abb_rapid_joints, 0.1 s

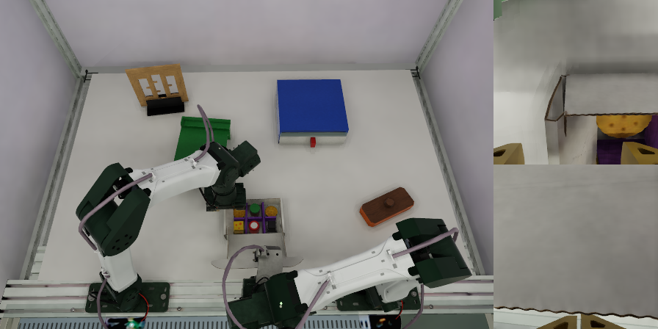R joints 103 89 59 -53 27 104, 9 -12 82, 41 20 -89, 1 -98 -21, 0. L joints -48 104 72 -57 0 -49, 220 63 48, 1 -2 -100, 3 -100 2, 44. Camera -168 6 954, 50 0 -87, -1 -100 -1
T_ROB_R: MoveAbsJ [102.6,88.9,59.0,-53.5,26.5,103.6], vmax, fine, tool0;
T_ROB_R: g_MoveTo 0.0;
T_ROB_L: MoveAbsJ [-47.7,103.9,71.8,-57.0,0.4,-49.3], vmax, fine, tool0;
T_ROB_L: g_MoveTo 44.0;

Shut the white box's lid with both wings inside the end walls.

T_ROB_R: MoveAbsJ [102.6,88.9,59.0,-53.5,26.6,103.6], vmax, fine, tool0;
T_ROB_L: MoveAbsJ [-47.7,104.4,70.8,-54.8,0.1,-48.8], vmax, fine, tool0;
T_ROB_L: g_MoveTo 43.7;
